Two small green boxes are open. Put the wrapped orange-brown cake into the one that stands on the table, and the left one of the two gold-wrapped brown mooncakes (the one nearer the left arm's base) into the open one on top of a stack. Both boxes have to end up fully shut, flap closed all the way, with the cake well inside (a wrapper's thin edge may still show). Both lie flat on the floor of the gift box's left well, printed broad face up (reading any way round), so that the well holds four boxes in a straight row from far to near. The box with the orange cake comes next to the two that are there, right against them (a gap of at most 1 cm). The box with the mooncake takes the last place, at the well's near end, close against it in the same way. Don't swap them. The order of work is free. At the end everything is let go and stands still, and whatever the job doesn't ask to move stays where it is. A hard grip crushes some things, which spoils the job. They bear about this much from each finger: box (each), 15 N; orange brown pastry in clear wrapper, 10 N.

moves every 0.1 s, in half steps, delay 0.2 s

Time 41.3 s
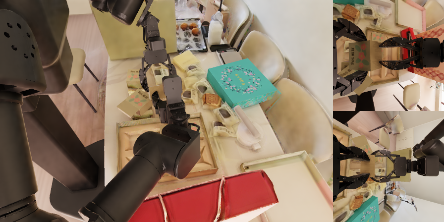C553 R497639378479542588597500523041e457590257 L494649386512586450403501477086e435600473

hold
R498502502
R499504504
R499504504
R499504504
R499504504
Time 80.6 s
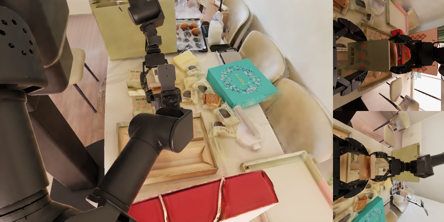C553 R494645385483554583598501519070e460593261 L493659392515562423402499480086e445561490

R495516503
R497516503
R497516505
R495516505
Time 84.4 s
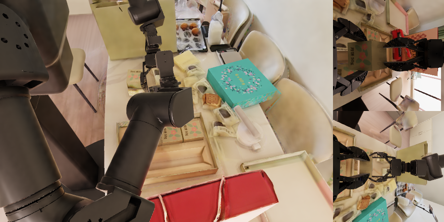C553 R494643386483565575598501521041e466592264 L493659392515562423402499480086e445561490

R498516498
R498516500
R498512500
R498506500
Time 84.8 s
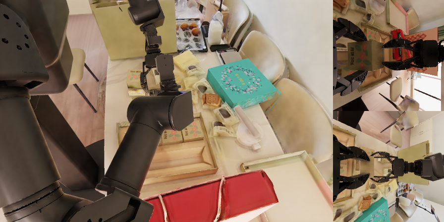C553 R494646386484565574598501521041e466592264 L493659392515562423402499480086e445561490

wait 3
R498504502
R498506502
R500508502
R501508504
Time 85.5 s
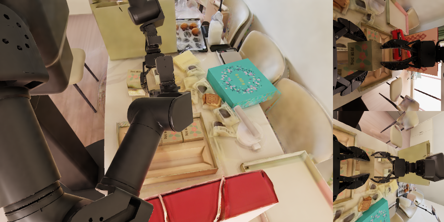C553 R494648386483565574598501521041e466593264 L493659392515562423402499480086e445561490

R499506504
R498506502
R500506502
R501508504500502502500
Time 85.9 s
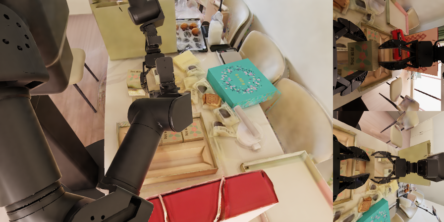C553 R493649387483565574598502521041e466594265 L493659392515562423402499480086e445561490

R499506504
R500500500
R500500500
hold
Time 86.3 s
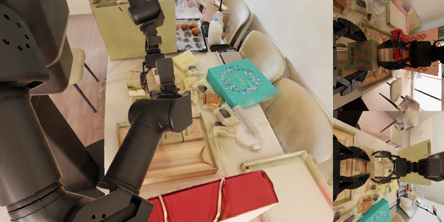C553 R494650387483565574598502520041e465594265 L493659392515562423402499480086e445561490

hold
R505482478
R512462454
R519454447
R525458449499500496510 L497502495505490505500
R531460448500500498510 L491502488511482512500
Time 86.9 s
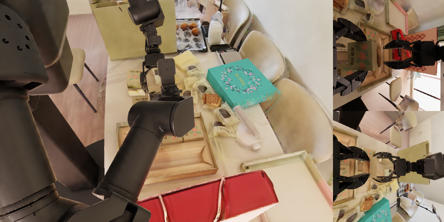C553 R495646381483565574598503520041e465590261 L493659391515562423402499481086e445561490

R534464449500500498508 L487498480509484512500
R541466447502500498516 L489498480509484510500
R543468445500500498514 L489498478509482512500
R545470447500502498510 L487496478509484512500
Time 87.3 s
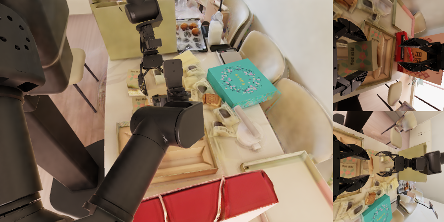C553 R499638372482564575598503521052e463583255 L492660389519568429405493468086e446560490

R546466449500502498517 L489496478509484512500
R547468444500502498515 L489498478509482512500
R545468447499500496511 L489498478509484512500
R543470447500500498517 L487500478509484512500
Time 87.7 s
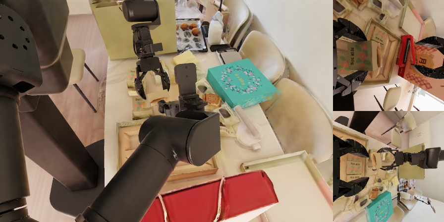C553 R507632361482564575598503521070e462576251 L490660385522574437412487454086e450560488

R545466447500502498514 L487502478509484512500e521514483
R545468447500502498511 L485502479509484512500e519516483
R543466447500502498518 L485502479507482513500
R545466447500502498514 L485502479507482515500
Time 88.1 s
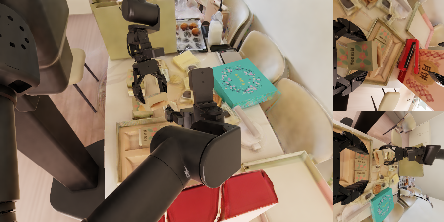C553 R515627351482564575598503521088e461571248 L488660382523580445420483442086e455561484

R543466447500500498511 L485504481509484514500
R528480469500500498505 L484506477511482514500
R514490491 L480510476512476518500
R502496500 L477512470513474520500
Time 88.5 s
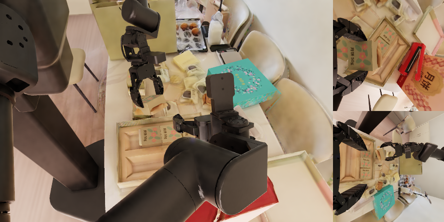C553 R522621341483565574598503521104e461568247 L485660378521586454432480430086e460563479

R502496500 L477514472513472520500
L475516471513474520500
L473520473513474520500
L471524474513474520500e511550457
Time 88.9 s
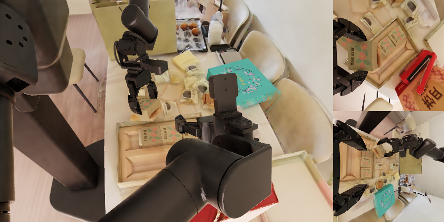C553 R523621340483565574598502520104e462568247 L481662373517593467450479416086e466569471

L469528474513472520500e504556456
L465534473513472520500
L464536475513474520500
L462540476513474520500
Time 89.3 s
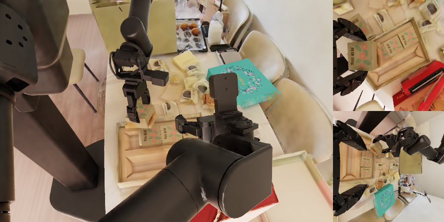C553 R523620340483565574598502521104e462567247 L475667369509597479472483406086e469578462

L462540476513472520500
L474526485507484513500
L478522486507486511500
L481524488509482512500
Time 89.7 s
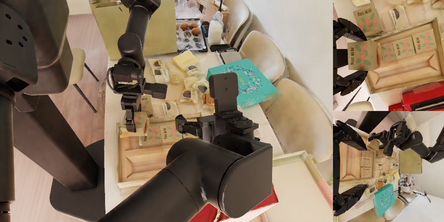C553 R523620340483565574598502521104e462567247 L469674364499599489492489401086e469586453

L474524483507484513500
L484516491506492507500
L486512493504494507500e508500480
L488514492504492507500e508498480
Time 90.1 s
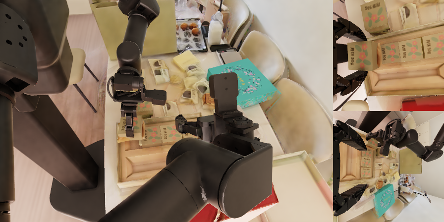C553 R523620340483565574598502521104e462567247 L465678362493600494503494400086e468591449

L491514496505492505500
L489514496505492505500
L485514495505494505500
L487512495503494505500
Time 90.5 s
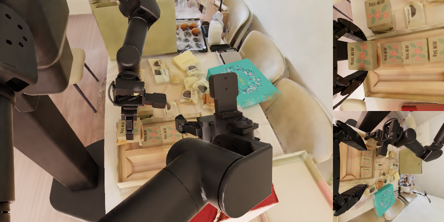C553 R523620340483565574598502521104e462567247 L463681361489599496510497401086e469592445

L487510495504494507500
L493506497503496503500e506498488
L497502497e506494492
hold
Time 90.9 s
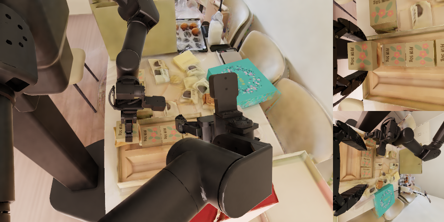C553 R523620340483565574598502521104e462567247 L461683360485599498515500401086e468593443

hold
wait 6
L502506500
L502512500
L502514502
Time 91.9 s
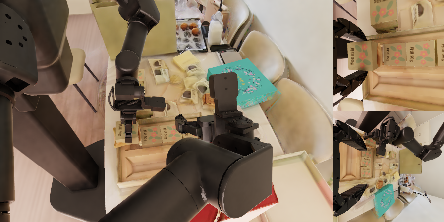C553 R523620340483565574598502521104e462567247 L461683360485599498514500401086e469593442

L500514502
L500516502498498502500
L500514500
L501514504
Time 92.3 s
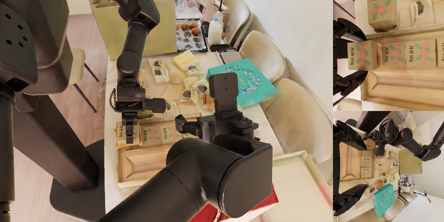C553 R523620340483565574598502521104e462567247 L462685360485599498515500401086e469593442

L500516502
L500514502
L498514500
L498516500
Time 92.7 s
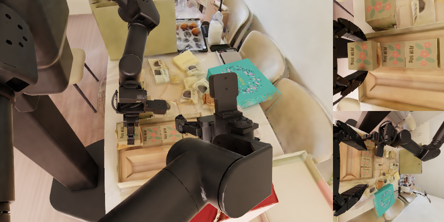C553 R523620340483565574598502521104e462567247 L462688360485599497515500401086e468594441

L498514500
L498514500
L498516500
L498514502
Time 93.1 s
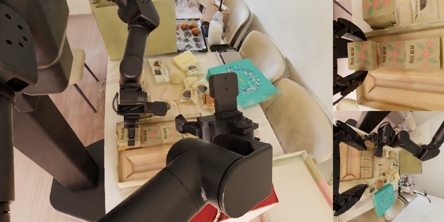C553 R523620340483565574598502521104e462567247 L462690360485599497515500401086e468595441

L498514502
L498516500e485516499
L496514501e484518500
L498514500
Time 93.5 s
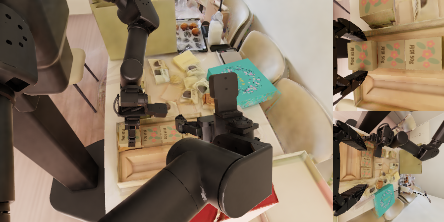C553 R523620340483565574598502521104e462567247 L462693360485599497515500401086e467596440

L502514502
L502514502
L500514500
L498516500
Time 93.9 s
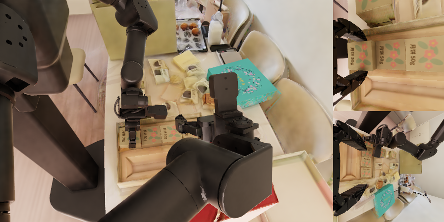C553 R523620340483565574598502521104e462567247 L462696360485599497515500401086e466598440

L498514500
L498514500e484516500
L500516502e482518500
L498512500
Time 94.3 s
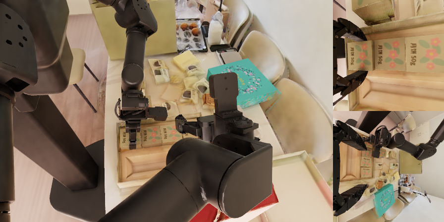C553 R523620340483565574598502521104e462567247 L462698360485599497515500401086e465599439

L500508502
L500508502
L500508500
L500508500
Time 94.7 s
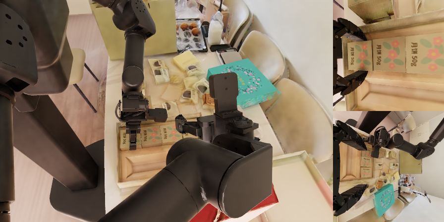C553 R523620340483565574598502521104e462567247 L462700360485599497515500401086e463601439

L500500500
hold
hold
hold
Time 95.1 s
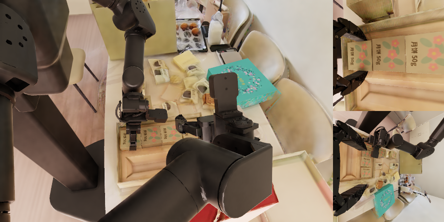C553 R523620340483565574598502521104e462567247 L462701360485599497515500401086e463601438

hold
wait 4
L500500500500502500514
L500500500500502500512
L502502500500500500509
